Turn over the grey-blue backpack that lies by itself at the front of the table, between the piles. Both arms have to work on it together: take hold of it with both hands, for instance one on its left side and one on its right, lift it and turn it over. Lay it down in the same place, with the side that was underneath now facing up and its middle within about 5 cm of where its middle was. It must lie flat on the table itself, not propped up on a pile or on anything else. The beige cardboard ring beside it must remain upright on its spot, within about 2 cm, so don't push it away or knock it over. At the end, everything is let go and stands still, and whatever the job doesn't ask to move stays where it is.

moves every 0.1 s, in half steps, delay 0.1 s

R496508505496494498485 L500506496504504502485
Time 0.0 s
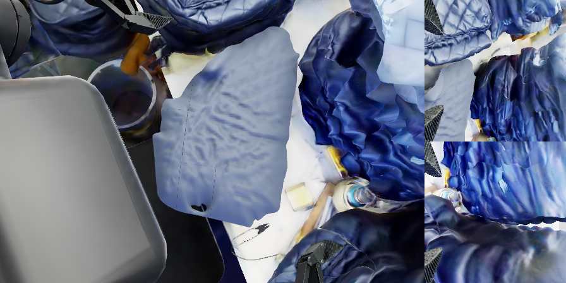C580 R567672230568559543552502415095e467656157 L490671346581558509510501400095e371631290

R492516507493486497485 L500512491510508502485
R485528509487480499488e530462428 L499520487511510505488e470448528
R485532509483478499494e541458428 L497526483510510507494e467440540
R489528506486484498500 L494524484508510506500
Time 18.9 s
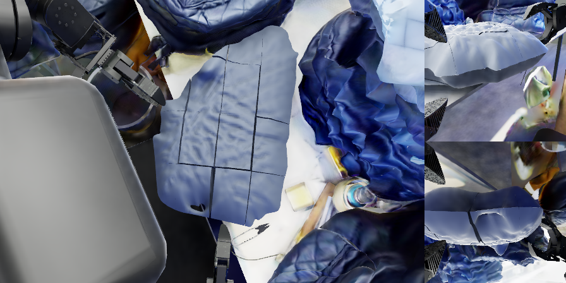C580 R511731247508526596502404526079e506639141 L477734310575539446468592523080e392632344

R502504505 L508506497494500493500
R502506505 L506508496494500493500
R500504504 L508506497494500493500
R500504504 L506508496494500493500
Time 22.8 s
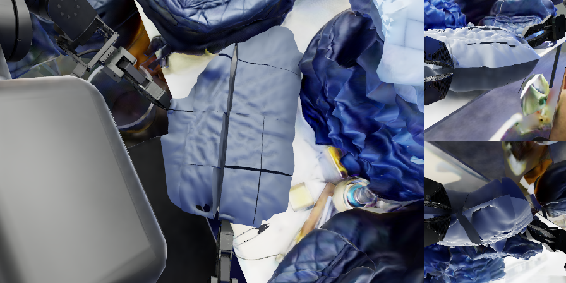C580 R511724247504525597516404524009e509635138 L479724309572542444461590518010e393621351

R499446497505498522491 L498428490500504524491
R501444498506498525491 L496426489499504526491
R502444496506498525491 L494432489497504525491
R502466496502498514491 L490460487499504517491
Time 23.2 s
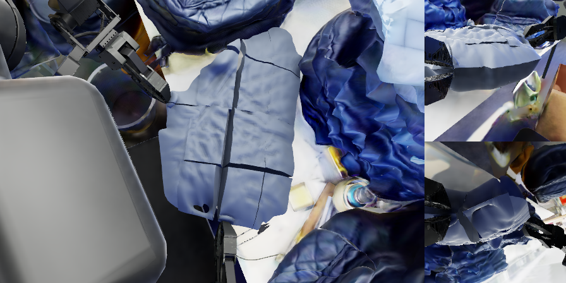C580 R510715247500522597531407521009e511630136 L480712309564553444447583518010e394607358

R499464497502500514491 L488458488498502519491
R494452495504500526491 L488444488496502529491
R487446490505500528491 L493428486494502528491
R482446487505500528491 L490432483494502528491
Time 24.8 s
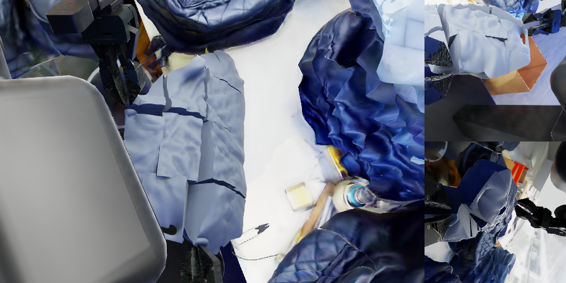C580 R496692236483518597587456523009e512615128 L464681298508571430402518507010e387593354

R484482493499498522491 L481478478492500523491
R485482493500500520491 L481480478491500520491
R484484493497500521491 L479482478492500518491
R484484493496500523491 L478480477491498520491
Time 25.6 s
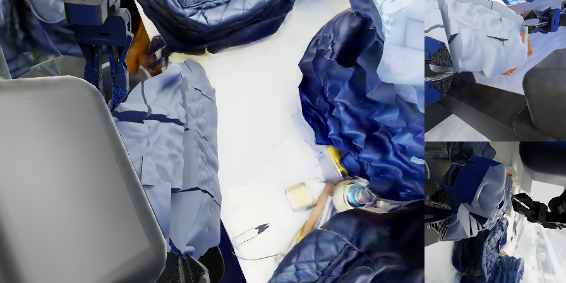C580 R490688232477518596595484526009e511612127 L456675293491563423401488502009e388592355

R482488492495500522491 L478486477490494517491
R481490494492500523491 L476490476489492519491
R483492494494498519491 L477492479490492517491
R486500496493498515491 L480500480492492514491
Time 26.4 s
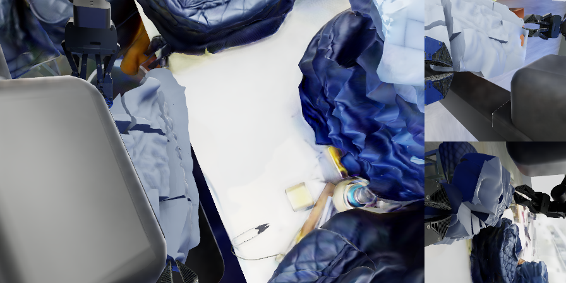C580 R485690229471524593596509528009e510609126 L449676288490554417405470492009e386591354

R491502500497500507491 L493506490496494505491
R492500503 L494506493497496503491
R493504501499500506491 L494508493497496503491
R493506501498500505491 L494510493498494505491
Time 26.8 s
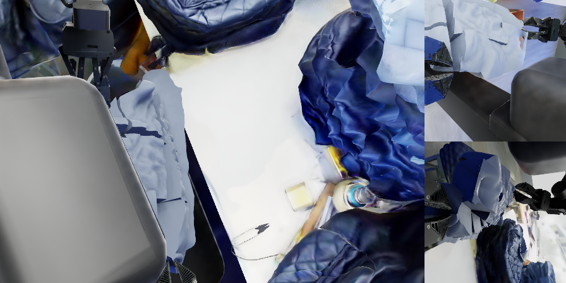C580 R485693228470525592595513528009e510609126 L448678287492552415406467489009e386591354

R492506503498500505491 L496510494498494504491
R492504503 L495510496
R492502503500500504491 L495510496498496504491
R492502503498500505491 L497510497498496504491
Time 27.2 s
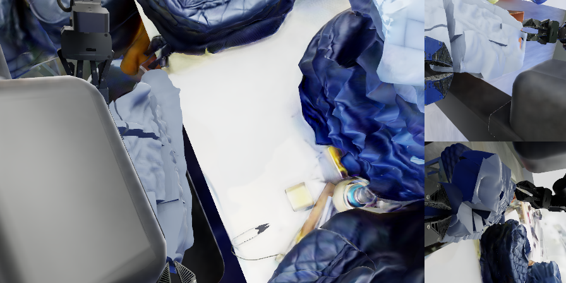C580 R484694228469527591595515527009e510610126 L447679287493551415407466487009e387591354

R492504503498500505491 L497512497498496504491
R492502503 L496512498
R492502503499500506491 L496512498498496504491
R492502503499500506491 L496512498498494504491
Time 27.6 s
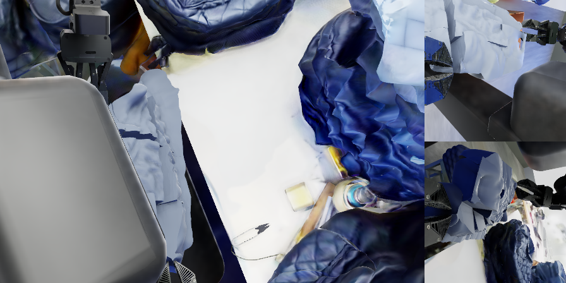C580 R484696228469528591595519527010e510611126 L446681286493550414408464486009e387591355

R490504502500500504491 L496512498500494504491
R490504502498500505491 L498512499500496504491
R492502503 L498512499
R494494504 L498508499
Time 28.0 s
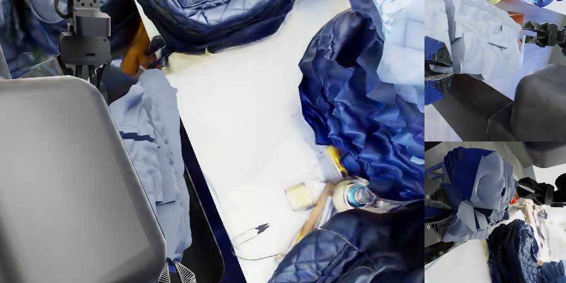C580 R484699228468530590594521526010e509611126 L446683285494549413409462484009e388592355

R494492504 L499506502
R494492504 L499504502
R494492504 L499504502
R494492504 L499504502
R494494504 L501504503
R494494504 L502504501
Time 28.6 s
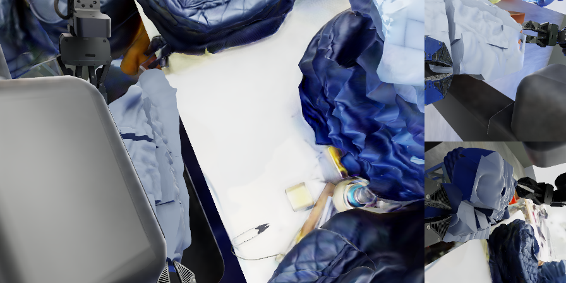C580 R483698228468529590594521526010e509611126 L446683285494549413409462484009e388592355

R494494504
R497496503
R497496503
R497496503
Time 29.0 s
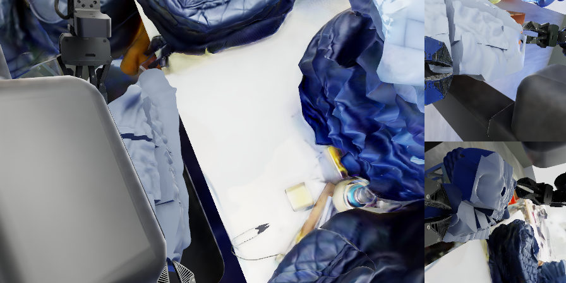C580 R483698228468529590594521526010e509611126 L446683286494550413409462484009e388592355

R497496503
R497496503
R493492501 L498498499
R492486499 L495492498
R487478494 L490482493
R484474491 L486472487
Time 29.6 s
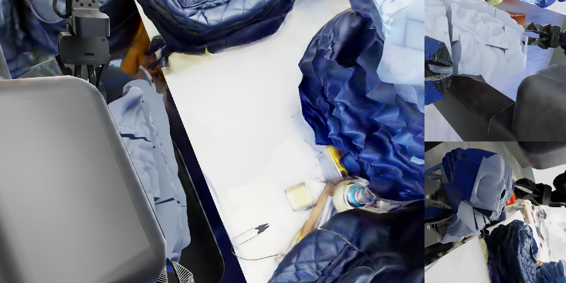C580 R481695227468529590594522527010e509609125 L444681285495550414409462483009e385590353

R481470489 L483470484
R478470486 L478470481
R477480483 L477476479
R477488483 L479482479
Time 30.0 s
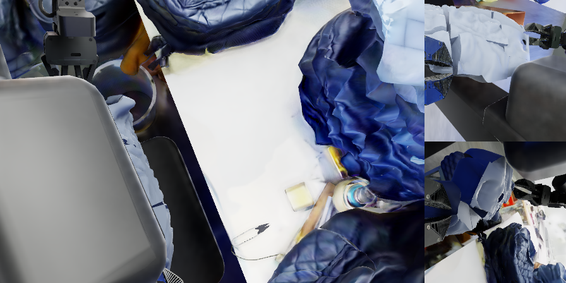C580 R478691225468528590594521527010e509605124 L440677283495551414409462483009e381587349

R480492487 L482484481
R482500487 L482492481
R483504488 L484496482
R482508487 L484498482
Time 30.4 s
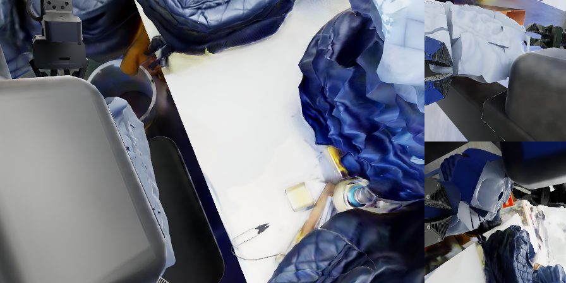C580 R474690223468528590594522526010e508604124 L437677281495551414409462483009e379585346

R488506492 L489496484
R493508497 L494500489
R496510498 L498504490
R495514498 L498506490
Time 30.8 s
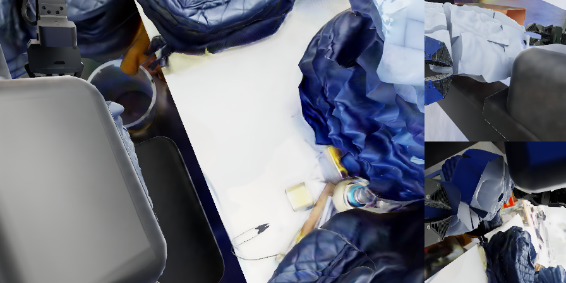C580 R473692222468528590594522526010e508605124 L435678280495551414409462483009e379584346

R495514498 L498506490
R496510498 L500502491
R500508500 L502500495
R502508501 L504502495
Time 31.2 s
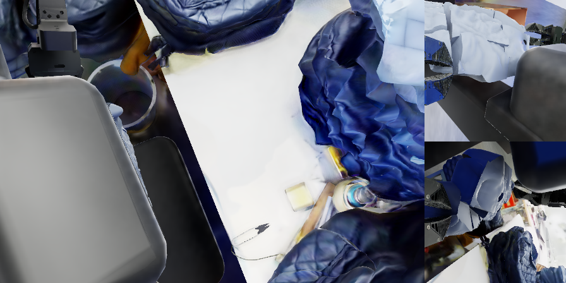C580 R472694221468528590594522526010e508607124 L435680280495551414409461483009e380585347

R502510501 L504504495
R502510501 L505504494
R501510503 L506504496
R503510503 L504502495
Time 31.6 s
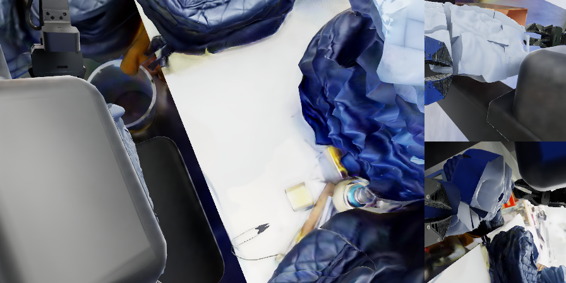C580 R473695222468529590594522526010e508609124 L435682280494551414409462483009e381587349

R503508503 L506502496
R505508504 L508502497
R505508504 L508502497
R506508505 L508502497
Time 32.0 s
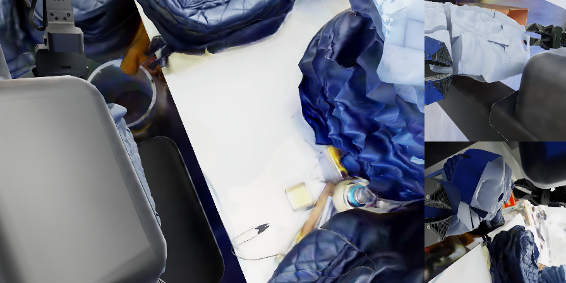C580 R473697222468529590594522526010e507610125 L436684281494551414409461483009e382588350

R504506502 L507498494
L505494494
L503494493
L503494493
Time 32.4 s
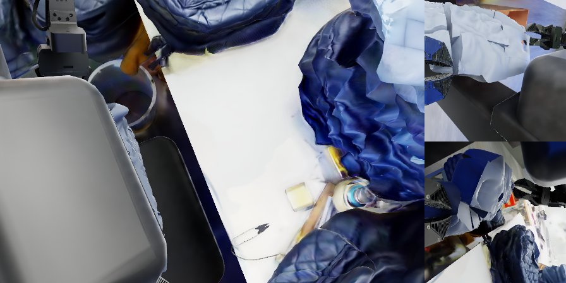C580 R474698222468529590594522526010e508611125 L437684281495551414409462483009e383589351

L503494493
L501494492
L501494492
L502494495
L502494495
L501494494
R508500506 L510494498
R515500511 L516494503498498499491
R523500517 L523494508
R525498518 L526496511
R525498518 L526496511
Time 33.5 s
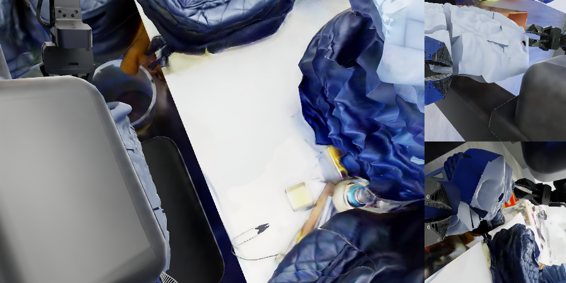C580 R478698225468529590594522526010e508611125 L440684283496550414410461482009e384590352

R523500517 L526496511
R523500517500500500490 L527498512
R523500517 L527498512
R523500517499500502490 L527498512
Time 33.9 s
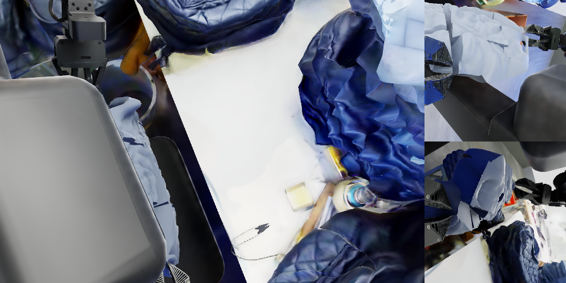C580 R482698227468529590594523526010e509611126 L445684286496550414410461482009e387592354

R514498513 L518498508498498499491
R515500511498500499490 L518498508
R517502512495502502490 L522500510499496502491
R523502512495502502490 L528500510
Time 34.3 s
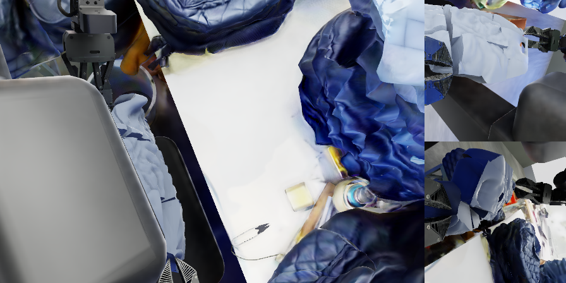C580 R486699230468531590594525524010e510611126 L449685289497550413410460480009e390593356

R521502512495502502490 L529502513500496500491
R523502512 L529502513
R514500508497500501490 L516502507
R514502508497500501490 L518502508502498501491
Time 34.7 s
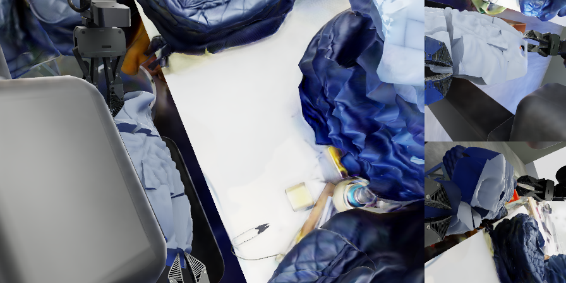C580 R489699232469533589594527523010e510611126 L453685291498550414411460479009e392595358

R517502510495502502490 L524502511501496503491
R521502512495502502490 L528504515500496500491
R521502512495502502490 L528504515500496500491
R523502512495502502490 L528504515500496500491
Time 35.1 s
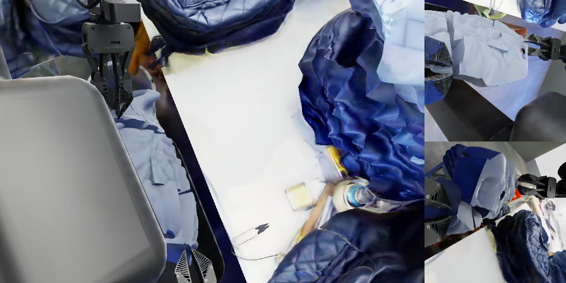C580 R492700234469536588593530520010e511610126 L458686293500551414412459476009e394596360

R516500509 L518502508
R514500508497502501490 L518502508500496500491
R516502509495502502490 L524502511501496503491
R521502512495502502490 L527504514501496503491
